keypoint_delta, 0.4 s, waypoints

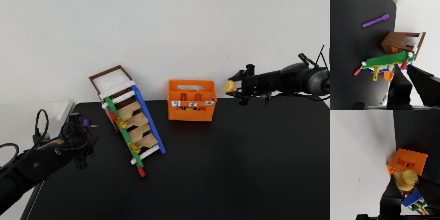R 232 457 504, -48 63 61, -26 56 -79, 47. L -225 416 280, 13 61 78, 1 -79 62, 24. Camera 628, -3 76 65, 100 4 0

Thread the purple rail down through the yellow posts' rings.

R461476496483484498524502520 L470476485508527481490514483
